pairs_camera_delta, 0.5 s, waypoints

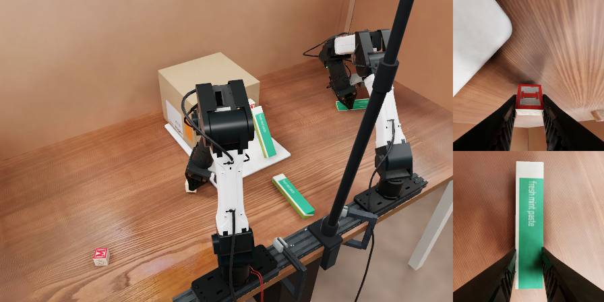R 448 -174 1463, 43 68 60, 14 61 -78, 33. L -98 92 1139, -35 72 60, -11 61 -79, 31. Camera 844, -1 -76 -65

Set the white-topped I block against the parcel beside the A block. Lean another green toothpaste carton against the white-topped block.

R: position x=-51 y=-21 z=-62 rotation rx=+8.2 ry=-7.7 rz=-12.9 grip=-33 | L: position x=+15 y=-46 z=-2 rotation rx=+14.1 ry=+7.3 rz=-2.0 grip=-31
